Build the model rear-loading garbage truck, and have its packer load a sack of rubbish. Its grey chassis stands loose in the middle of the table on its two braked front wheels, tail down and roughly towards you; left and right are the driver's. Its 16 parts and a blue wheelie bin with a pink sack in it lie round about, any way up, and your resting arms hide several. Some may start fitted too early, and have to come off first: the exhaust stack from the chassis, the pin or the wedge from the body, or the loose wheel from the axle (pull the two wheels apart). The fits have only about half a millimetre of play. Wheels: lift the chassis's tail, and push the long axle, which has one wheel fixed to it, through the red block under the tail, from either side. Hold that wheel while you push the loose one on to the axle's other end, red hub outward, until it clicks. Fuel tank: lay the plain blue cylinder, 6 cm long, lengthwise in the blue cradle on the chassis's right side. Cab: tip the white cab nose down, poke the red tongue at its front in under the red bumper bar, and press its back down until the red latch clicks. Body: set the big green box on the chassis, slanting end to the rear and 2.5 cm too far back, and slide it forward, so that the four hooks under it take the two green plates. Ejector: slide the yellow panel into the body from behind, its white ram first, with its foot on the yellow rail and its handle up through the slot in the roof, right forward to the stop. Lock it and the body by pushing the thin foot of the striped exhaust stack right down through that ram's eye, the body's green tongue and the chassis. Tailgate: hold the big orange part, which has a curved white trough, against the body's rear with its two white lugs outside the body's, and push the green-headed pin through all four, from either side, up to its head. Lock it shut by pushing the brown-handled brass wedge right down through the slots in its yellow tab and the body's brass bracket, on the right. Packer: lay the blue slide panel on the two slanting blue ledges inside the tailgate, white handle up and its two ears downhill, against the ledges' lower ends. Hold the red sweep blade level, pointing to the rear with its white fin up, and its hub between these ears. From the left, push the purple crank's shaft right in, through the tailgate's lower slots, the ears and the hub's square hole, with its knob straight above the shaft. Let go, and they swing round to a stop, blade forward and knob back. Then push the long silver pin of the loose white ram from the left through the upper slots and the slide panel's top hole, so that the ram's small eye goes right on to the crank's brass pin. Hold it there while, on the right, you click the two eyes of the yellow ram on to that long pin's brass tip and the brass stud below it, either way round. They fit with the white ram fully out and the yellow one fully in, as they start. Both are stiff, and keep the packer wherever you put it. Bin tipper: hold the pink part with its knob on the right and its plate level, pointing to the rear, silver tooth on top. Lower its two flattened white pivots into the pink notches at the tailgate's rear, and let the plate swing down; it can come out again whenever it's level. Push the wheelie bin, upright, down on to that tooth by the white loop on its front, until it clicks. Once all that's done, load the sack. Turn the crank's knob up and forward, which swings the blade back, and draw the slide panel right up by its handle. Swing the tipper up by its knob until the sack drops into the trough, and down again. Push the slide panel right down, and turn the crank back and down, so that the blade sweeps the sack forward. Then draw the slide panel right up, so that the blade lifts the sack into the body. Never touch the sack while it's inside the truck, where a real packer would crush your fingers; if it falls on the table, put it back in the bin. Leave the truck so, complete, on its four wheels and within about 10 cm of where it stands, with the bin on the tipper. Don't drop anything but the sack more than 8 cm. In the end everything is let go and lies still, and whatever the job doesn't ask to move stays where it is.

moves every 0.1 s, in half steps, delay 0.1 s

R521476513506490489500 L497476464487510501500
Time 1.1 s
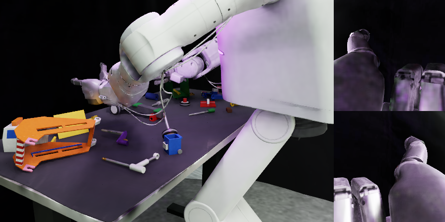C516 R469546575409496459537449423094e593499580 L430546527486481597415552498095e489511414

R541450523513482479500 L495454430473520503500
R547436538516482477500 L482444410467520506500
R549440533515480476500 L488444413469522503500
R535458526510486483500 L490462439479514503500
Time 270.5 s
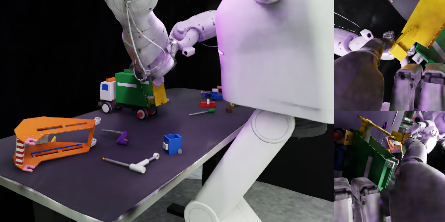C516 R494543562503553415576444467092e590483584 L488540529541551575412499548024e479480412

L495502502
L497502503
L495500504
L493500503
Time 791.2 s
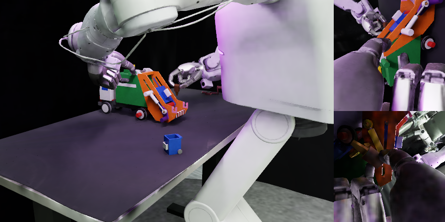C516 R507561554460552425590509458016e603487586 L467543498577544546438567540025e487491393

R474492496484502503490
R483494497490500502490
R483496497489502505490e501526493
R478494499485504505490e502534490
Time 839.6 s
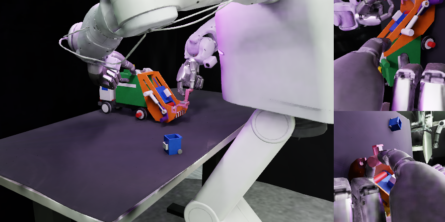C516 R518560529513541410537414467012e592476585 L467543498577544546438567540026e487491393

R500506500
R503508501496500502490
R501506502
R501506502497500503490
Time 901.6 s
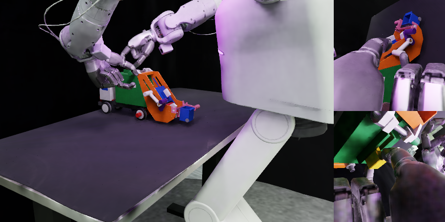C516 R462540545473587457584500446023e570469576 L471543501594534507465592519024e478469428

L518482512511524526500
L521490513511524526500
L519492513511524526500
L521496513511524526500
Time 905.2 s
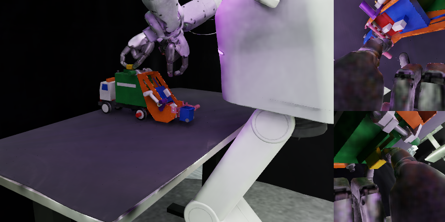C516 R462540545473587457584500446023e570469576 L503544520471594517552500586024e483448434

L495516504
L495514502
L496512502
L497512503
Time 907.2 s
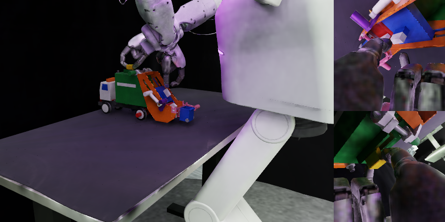C516 R462540545473587457584500446023e570469576 L500553522471594518552500585024e483452439

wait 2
L498504501500502500508
L498506501500502500508
L500508500500500500505
L500508500
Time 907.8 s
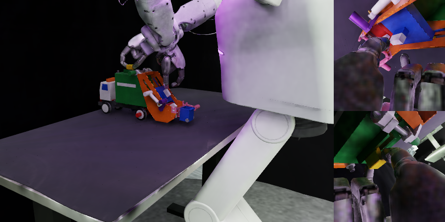C516 R462540545473587457584500446023e570469576 L500554522471594518553500585031e482453440

L498506501
L498506501
L500508500
L499508503e506494513
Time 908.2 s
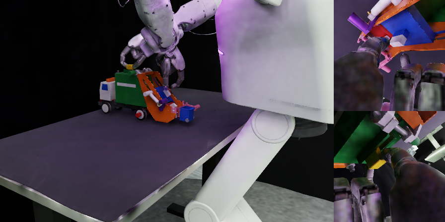C516 R462540545473587457584500446023e570469576 L499556523471594518553500585031e482453441

L499506503e506492515
L498504501
L498506501
L498508501
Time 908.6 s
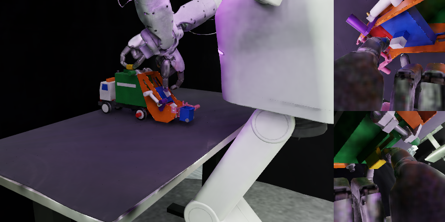C516 R462540545473587457584500446023e570469576 L499557523471594518553500585031e483453443

L498508501
L498506501
L498506501
L498508501
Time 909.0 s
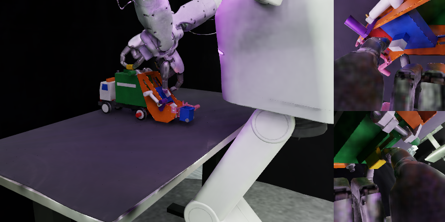C516 R462540545473587457584500446023e570469576 L498559523471594518553500585031e483454443

L498508501
L498506501e506496513
L499506503e506494513
L499506503
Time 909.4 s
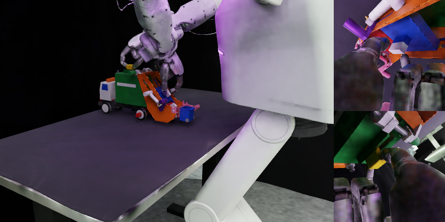C516 R462540545473587457584500446023e570469576 L498560523471594518553500585031e483454445

L498508501
L498508501
hold
hold
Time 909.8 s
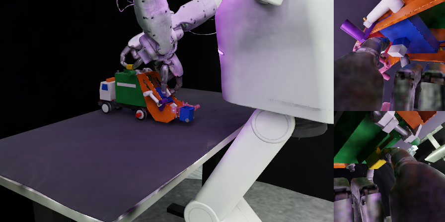C516 R462540545473587457584500446023e570469576 L498561524471594518553500585031e483455446

hold
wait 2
L500500500500500500467
L500500500500500500467
L500500500500500500492
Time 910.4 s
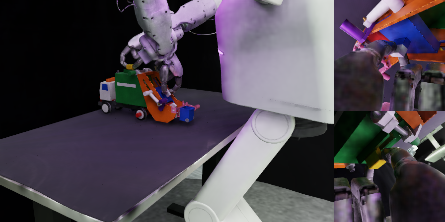C516 R462540545473587457584500446023e570469576 L498561524471594518553500585010e483455446

L500500500500500500492
L500500500500500500492
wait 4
L496494502
L492488506
L490486507
L488484507
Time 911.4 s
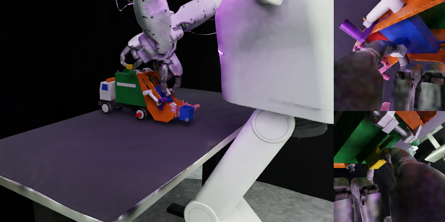C516 R462540545473587458584500446023e570469576 L497560524471594518553500585010e483454445

L486484508
L486484508
L488484507
L487484510
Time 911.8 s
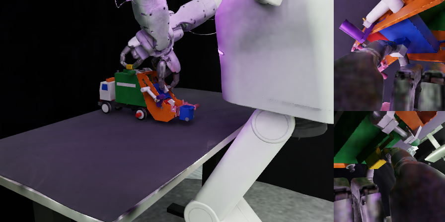C516 R462540545473587458584500446023e570469576 L495557525471594518553500585010e484453445

L488484507
L486482508
L486482508
L489484509
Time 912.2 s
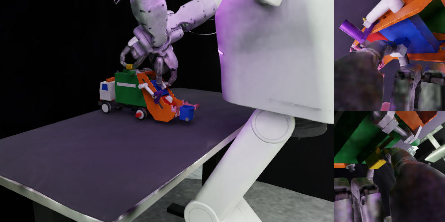C516 R462540545473587458584500446023e570469576 L493554526471594518553500585010e484452444

L489484509
L486484508
L486484508
L487484510
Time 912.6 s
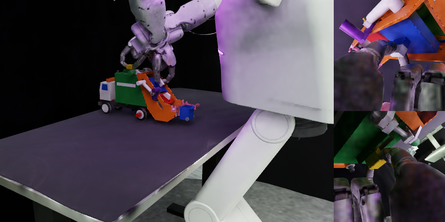C516 R462540545473587458584500446023e570469576 L491552527471594517553501585010e484451444

L492488506
L495494504
L497496503
L497496503
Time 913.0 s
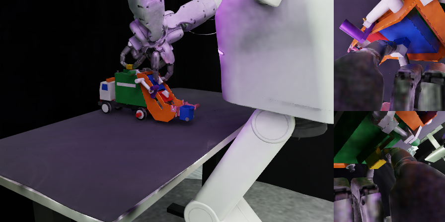C516 R462540545473587458584500446023e570469576 L490551528471594518553500585010e484450444

L496498502
L496498502
L497498503
hold
hold
L500500500
L502502499
L504504498
L502504499
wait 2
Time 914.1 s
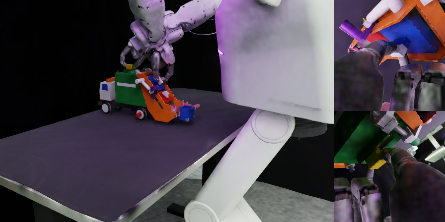C516 R462540545473587458584500446023e570469576 L490551528471594518553500585010e484451444

hold
hold
R500500500500500500514
R500500500500500500513
R500500500500500500512
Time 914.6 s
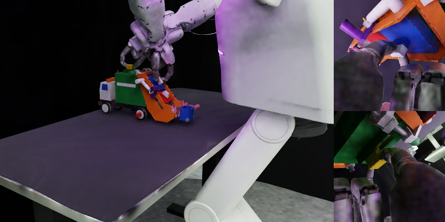C516 R462540545473587457584500446030e570468576 L490551528471594518553500585010e484451444

hold
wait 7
R505486507
R511470515
R515446528
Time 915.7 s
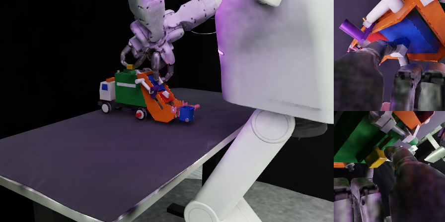C516 R464537547474587457585499447031e573466577 L490551528471594518553500585010e484451444

R520430535
R539434538495500498500
R555446535491500495500
R544478520493502494500
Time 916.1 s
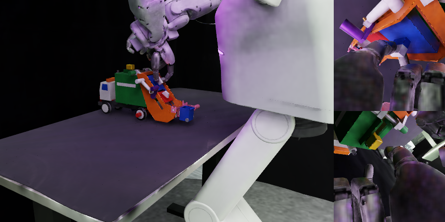C516 R472524553476586454585496447031e580461580 L490551528471594518553500585010e484451444

R526504504494502496500
R523516497493502494500
R523518498493502494500
R523518498494502496500
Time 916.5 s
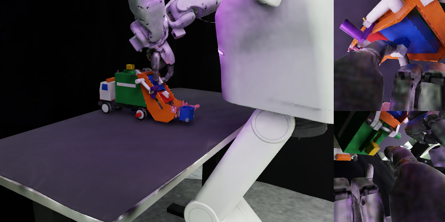C516 R477526553478584451584490446031e586461583 L490551528471594518553500585010e484451444

R523516497494500496500
R521516497494500496500
R517514499496502495500
R519512498496502495500
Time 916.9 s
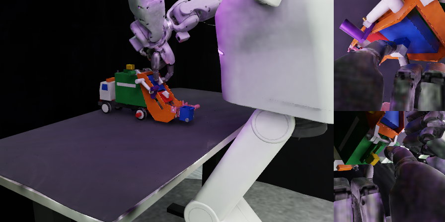C516 R482530553481583447583485446031e589462584 L490551528471594518553500585010e484451444

R521514497494500496500
R523518497493502494500
R523518497493502494500
R521516497494500496500
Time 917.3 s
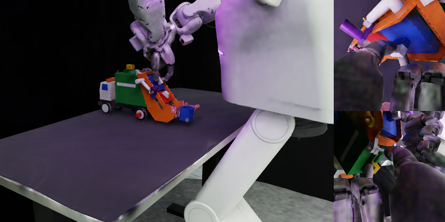C516 R486533552483581444582480447031e591463585 L490551528471594518553500585010e484451444

R523516497494500496500
R523518497494502496500
R517514499496502495500
R516512497494502496500
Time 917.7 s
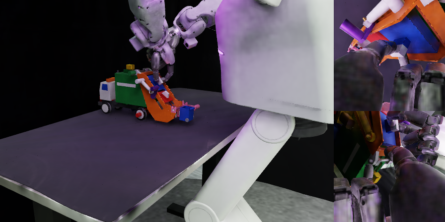C516 R490537551485579441581475447031e594465585 L490551528471594518553500585010e484451444

R520516496494500496500
R523518497494500496500
R523516497494502496500
R523516497493502494500
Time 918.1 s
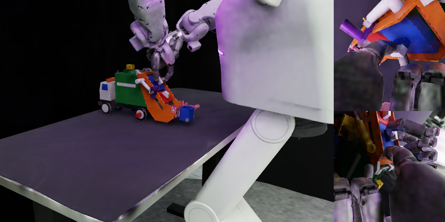C516 R495540550488577437580470448031e596466586 L490551528471594518553500585010e484451444

R521516497493502494500
R523518497494500496500
R519514498497500497500
R517514499496502495500
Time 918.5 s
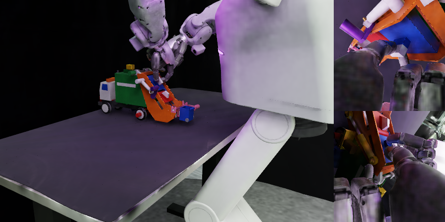C516 R499543549490574434579466449031e598467587 L490551528471594518553500585010e484451444

R521516497496502495500
R523518497494500496500
R521516497494500496500
R523516497493502494500
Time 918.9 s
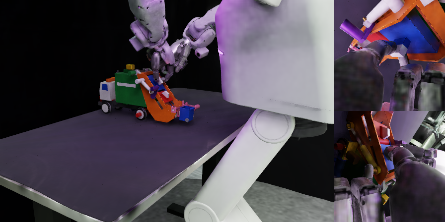C516 R504547549492572431577461450031e600469587 L490551528471594518553500585010e484451444

R523516497493502494500
R523518497494500496500
R518514496496500495500
R519514498496502495500
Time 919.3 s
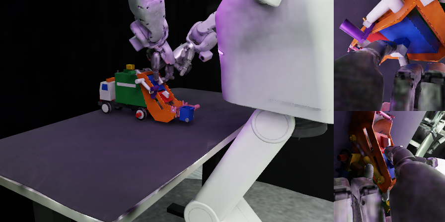C516 R508550548494569428576456452031e602470587 L490551528471594518553500585010e484451444

R521516497494502496500
R521516497494500496500
R521516497494500496500
R523518497493502494500
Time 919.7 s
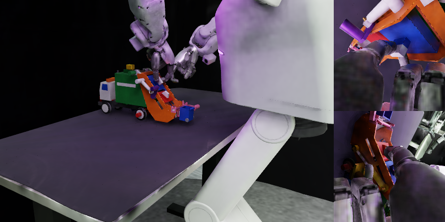C516 R513553547496566425574452453031e604471587 L490551528471594518553500585010e484451444

R523518497493502494500
R523516497494500496500
R518512496497500497500
R517514495496502495500
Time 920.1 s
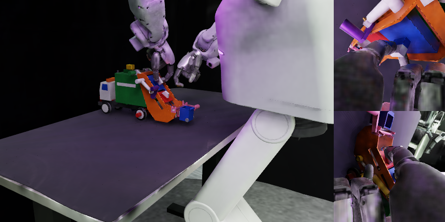C516 R517557546497563422572447455031e606473588 L490551528471594518553500585010e484451444

R516518493496502495500
R517520490494500496500
R517518490494500496500
R518518492496502495500
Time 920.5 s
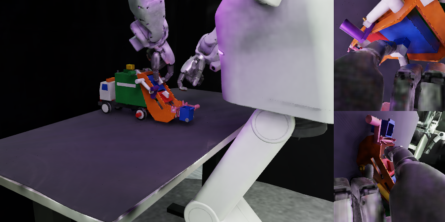C516 R521561544499560420570443457031e606474588 L490551528471594518553500585010e484451444

R518518492497502497500
R518518492495500498500
R515514494
R507512490499500498500
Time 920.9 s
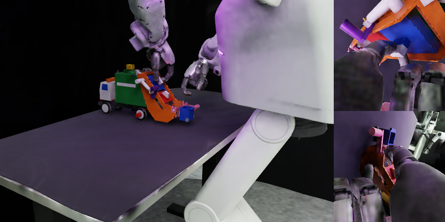C516 R525564542500557418569440458031e607476588 L490551528471594518553500585010e484451444

R501510487
R500510485
R501510487
R501510488
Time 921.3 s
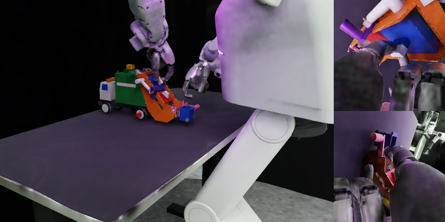C516 R525566539500557418569440458031e606477587 L490551528471594518553500585010e484451444

R500510489
R500508491
R501506493
R501506493
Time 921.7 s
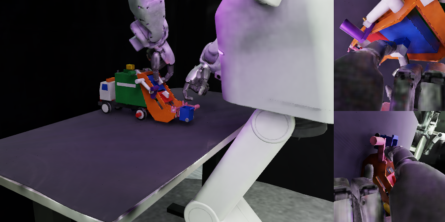C516 R525568537500557418568440458031e605478587 L490551528471594518553500585010e484451444

R499506494
R499506494
R499504494
R500504496499502498500
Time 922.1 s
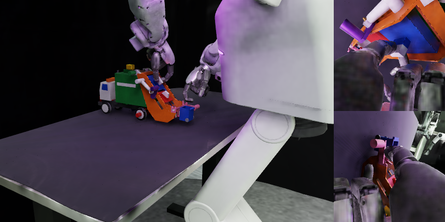C516 R525569536500557418568440458031e604478587 L490551528471594518553500585010e484451444

R500506496
R499504494
R499504494
R500504496
